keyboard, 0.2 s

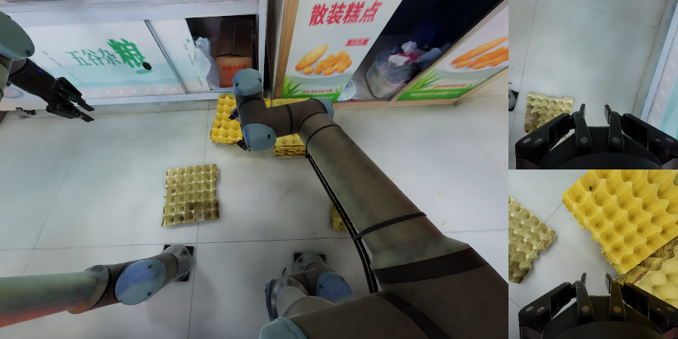R -22 569 315, 0 100 0, 71 0 71, 43. L -614 408 364, 1 100 0, -28 0 96, 44. Camera 759, -2 94 33, 100 2 0

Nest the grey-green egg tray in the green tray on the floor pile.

R> a73 f23 s21 q2 L> x1
